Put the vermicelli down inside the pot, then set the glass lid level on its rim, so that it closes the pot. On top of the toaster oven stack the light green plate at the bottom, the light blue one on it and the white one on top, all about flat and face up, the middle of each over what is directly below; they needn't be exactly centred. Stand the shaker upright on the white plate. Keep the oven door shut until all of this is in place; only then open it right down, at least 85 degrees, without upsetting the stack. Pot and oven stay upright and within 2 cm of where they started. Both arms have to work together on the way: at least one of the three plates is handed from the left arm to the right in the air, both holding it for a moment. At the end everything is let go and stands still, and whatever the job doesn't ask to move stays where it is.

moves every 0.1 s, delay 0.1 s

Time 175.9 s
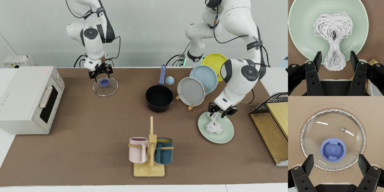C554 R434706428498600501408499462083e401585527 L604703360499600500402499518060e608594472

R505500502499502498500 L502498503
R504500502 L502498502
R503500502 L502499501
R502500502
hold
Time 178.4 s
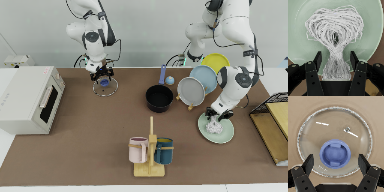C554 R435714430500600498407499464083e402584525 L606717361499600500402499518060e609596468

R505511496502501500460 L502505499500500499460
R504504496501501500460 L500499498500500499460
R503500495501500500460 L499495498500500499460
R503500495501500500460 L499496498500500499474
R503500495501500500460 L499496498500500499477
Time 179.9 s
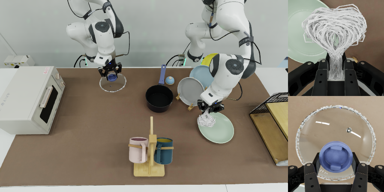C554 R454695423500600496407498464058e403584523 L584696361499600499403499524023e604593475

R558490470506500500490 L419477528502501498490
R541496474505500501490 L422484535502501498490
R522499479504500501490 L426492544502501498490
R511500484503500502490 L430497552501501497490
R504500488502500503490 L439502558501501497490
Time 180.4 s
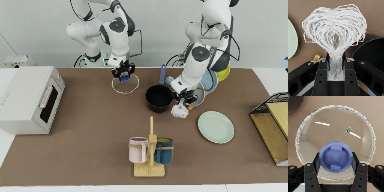C554 R473691417502600499407502464058e408583511 L550690372497600500404498529023e598591479

R502499490501500503490 L447505562500501497490
R501499490501499503490 L459505555
R501500490501499503490 L469504548
R501500490 L481502535498498498490
R501502491 L490500525498498498490
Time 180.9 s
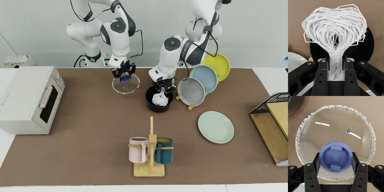C554 R473691416501600500407501464058e409583509 L528693392499600502406498533023e594589485

R500502494 L497498514498498499490
R499502497 L501497507498497499490
R498500499 L503496504499497499490
R497499500 L503496503499497499490
R497498500 L503496503499497499490
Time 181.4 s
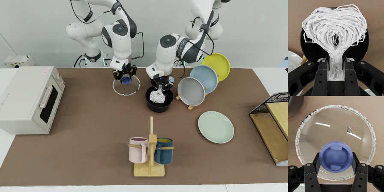C554 R474692414500600501407500464058e410583505 L526694396499600501406499534023e594589488

R497498501 L503496503499497499490
R498498501 L503496503499497499490
R498498501 L502497503
R498498502 L502498502
R498498502 L502499501
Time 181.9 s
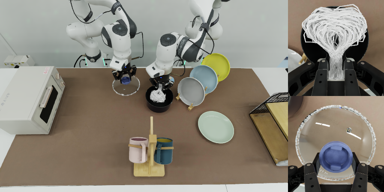C554 R474692414500600501407500464058e410583505 L526693397499600500405499532023e594588489

R498498502 L502500500
R498498502
R498499502
R498500501
R499502501
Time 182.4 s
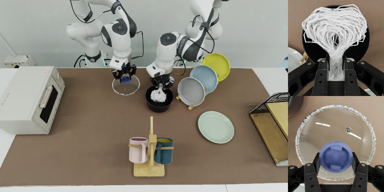C554 R474691414500600500407500464058e410583506 L527693397500600500405500531023e594588489

R499502501
R499502501
R499502501
hold
hold
hold
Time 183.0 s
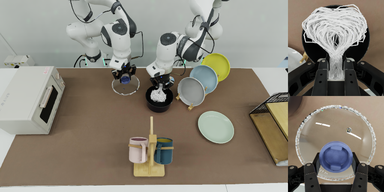C554 R473691415499600501407500464058e410583506 L527693397500600500405500531023e594588489

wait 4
L500507499
L500513499
L500525498
L499536497
L498544495
L498549495
L498548495
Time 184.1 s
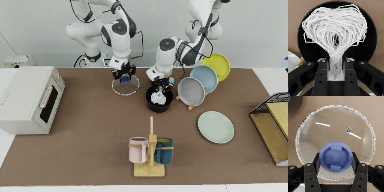C554 R473691414500600500407500464058e410583506 L528701398501600501405501532023e593589486

L498546495
L499539494
L499534494
L499525494
L499518495
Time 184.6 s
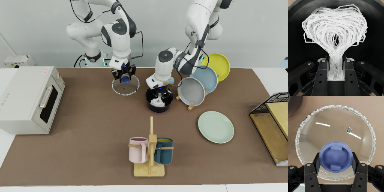C554 R473691414500600500407500464058e410583506 L528716397501600501405500532023e592592479

L499511495498499501527
L500507494498499501527
L499502495498499501527
L498499496499499501517
L498490497499499501505
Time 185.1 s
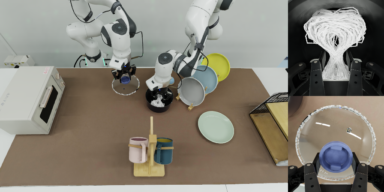C554 R473691414500600500407500464058e410583506 L528718397501600501405500532045e591593478

L498481497
L498465497
L499450499
L504442497
L509440496
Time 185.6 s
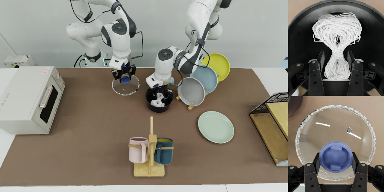C554 R473691414500600500407500464058e410583506 L528710395502600499405502532050e592591481

L527450486501499500500
L544462477502498498500
R510499497 L560473466502495492500
R519497494 L570480459501492485500
R543494486 L574482454500490478469
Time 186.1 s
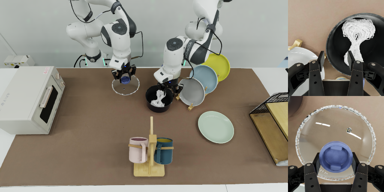C554 R473691414500600500407500464058e410583506 L540694390507600498404507527050e595589487

R565491478 L571484452499487475469
R585491471 L567486449499486474471
R594493466502502502490 L566489447499485475488
R596496463503502503490 L567491446499485475500
R596497461503502503490 L568491446499486476500
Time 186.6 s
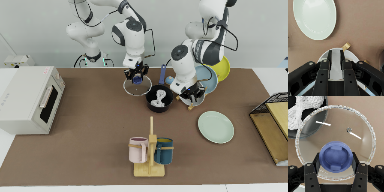C554 R492686409502600497407501462058e414584497 L571685374540592498409540513019e596591479

R586504464503503503490 L562492449499487478500
R577510467503503502490 L556492453499488480500
R555520475503503503490 L545494460500490483500
R536527481502503503490 L536496466500491485500
R520525487501503503490 L523499475500494489500
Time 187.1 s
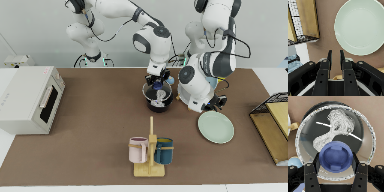C554 R521685399503600499408502461058e427595473 L599680357564576504424565497019e595600464

R510520491500503504490 L513500481500496493500
R506511494499503503490 L504502488501497496500
R505506495499503503490 L500502493501498498500
R505504496499503503490 L498503495
R505504496499503503490 L497504496
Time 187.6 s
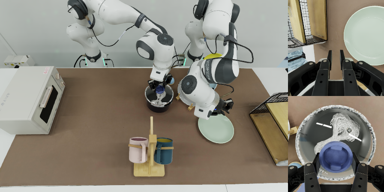C554 R524691397502600501408503461058e431599468 L606678351571570507430571492019e594606458

R505505496499503503490 L497505496
R504505496499503503490 L497505497
R504505497499503503490 L497506497
R503504497 L498505497
R502503498 L499503498
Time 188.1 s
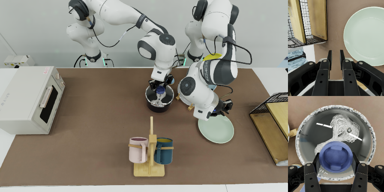C554 R525692397501600500407501463058e431600467 L605678350571570507431572492019e593607457

R500501498
hold
R498498500 L501498501
R498498501 L500498502
R499499502 L500499502
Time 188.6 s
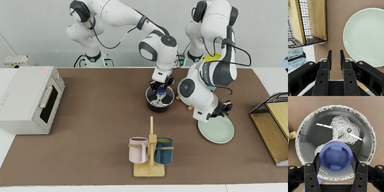C554 R526693396500600500406500465058e433601466 L605679349572569508431572492019e592608456

R499499502 L500500502
R499499502 L500500502
R498499501 L500500502
R498499501 L500500502
R498499501 L500500502
R498502501 L500500502
R497504501 L500500502
R497509502 L500500502
R497513502 L500500502
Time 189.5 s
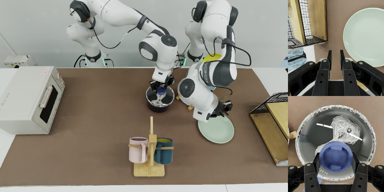C554 R526693396500600500407500464058e433601466 L605679349572569508431572492019e592608456

R497514502 L500500502
R499513501 L500500502
R501510499499500498525 L500500502
R502507499499500498525 L500500502
R502504498499500498525 L500501502
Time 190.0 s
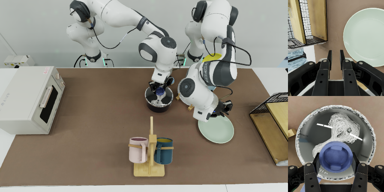C554 R525695397498600501407499464060e433601466 L605679349572569508431572492019e592608456

R502502499499500498520 L500502502
R501495499499500498507 L500502502
R501488499 L500502501
R494476499500501496500 L491508501500502500500
R487467499501503494500 L483515501500503500500
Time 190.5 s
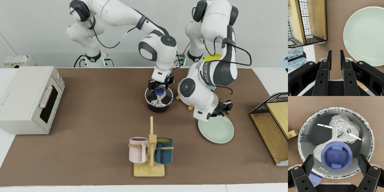C554 R525692396499600499407499464083e432600467 L605679350571569508431572493019e592608456

R470460499503506488500 L465531502500506500500
R456457502505508483500 L451544502499509500500
R438457503505510477500 L441554502498510499500
R427459503504513473500 L436561501497510499500
R421461504503515470460 L445562498496508498500
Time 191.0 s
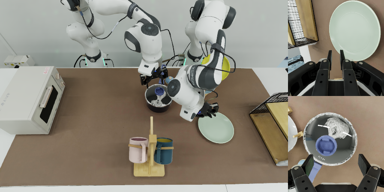C554 R517677393513599501405513472083e424593474 L594689353571571504429571501019e590608456

R418462504502517470460 L456560495496507498500
R419463502501518469460 L475551490495505497500
R422463501501519468463 L489543487495503497500
R430466500501518469479 L498529485495502497500
R436469501501517470488 L501518485494501497500
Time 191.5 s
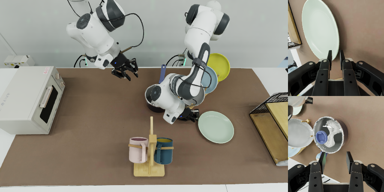C554 R486657391553585499415553495037e409583501 L577711357570571500429570508019e584614453

R449475502502514475500 L501509485494501497500
R459479503501512478500 L501504485494501497500
R474486503501508483500 L501503486494501497500
R483491502500506487500 L501503486494501497500
R492496502499504491500 L501503486494501497500
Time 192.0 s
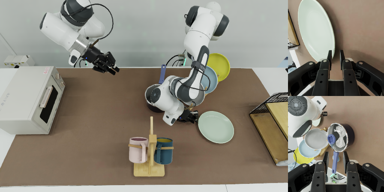C554 R467647390572569491432573509030e403583513 L577713356570571499429570507019e583615452

R497499501499502494500 L500504489496501498500
R499501502499502495500 L500505493
R499501501499501496500 L499503495
R499501501499501496500 L499501496
R499501501499501496500 L499498497
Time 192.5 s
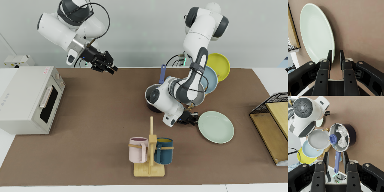C554 R466646391574567490434575510030e403583514 L578714354572570495431572505019e583616451

R499501501499501496500 L498497497
R499501501499501497500 L498498498
hold
hold
hold
